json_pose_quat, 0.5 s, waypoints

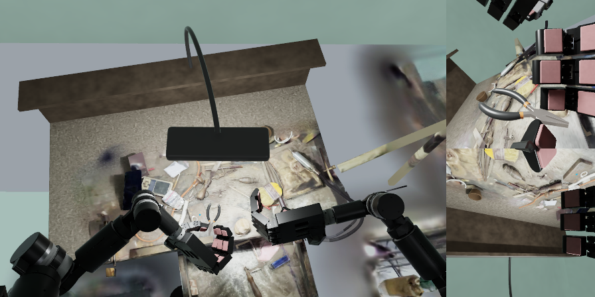R 420 -130 234, -2 42 -91, 36 85 39, 62, tips -26 91 162, -22 155 181, -26 177 156, -24 196 129. L 370 63 136, 29 -1 -96, 23 97 6, 14, tips -22 -100 154, -33 -123 142, -40 -130 108, -40 -150 84. Camera 42 24 1452, 43 1 -90, 1 -100 -1
{"right": {"position": [0.420, -0.130, 0.234], "rotation": [0.051, -0.175, -0.960, -0.211], "gripper": 0.062, "thumb": [-0.026, 0.091, 0.162], "index": [-0.022, 0.155, 0.181], "middle": [-0.026, 0.177, 0.156], "ring": [-0.024, 0.196, 0.129]}, "left": {"position": [0.370, 0.063, 0.136], "rotation": [0.147, 0.119, 0.982, 0.013], "gripper": 0.014, "thumb": [-0.022, -0.100, 0.154], "index": [-0.033, -0.123, 0.142], "middle": [-0.040, -0.130, 0.108], "ring": [-0.040, -0.150, 0.084]}}

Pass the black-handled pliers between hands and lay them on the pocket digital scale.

{"right": {"position": [0.420, -0.155, 0.240], "gripper": 0.061}, "left": {"position": [0.383, 0.075, 0.134], "rotation": [0.129, 0.049, 0.990, 0.003], "thumb": [-0.022, -0.099, 0.155], "index": [-0.034, -0.123, 0.142]}}
